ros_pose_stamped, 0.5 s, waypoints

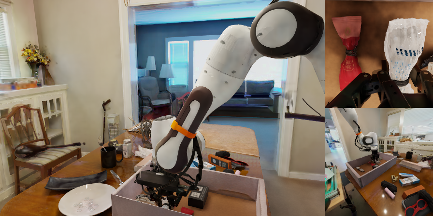R 525 -77 26, 0 -1 -100, 99 11 0, 36. Camera 197 548 539, 47 -86 -19, -88 -48 -1
pose: {position: {x: 0.5250, y: -0.0766, z: 0.0261}, orientation: {x: 0.667, y: 0.745, z: -0.004, w: 0.001}}
gripper: {position: 0.0364}

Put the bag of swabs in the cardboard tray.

pose: {position: {x: 0.5251, y: -0.0766, z: 0.0310}, orientation: {x: 0.668, y: 0.744, z: -0.001, w: 0.001}}
gripper: {position: 0.0357}
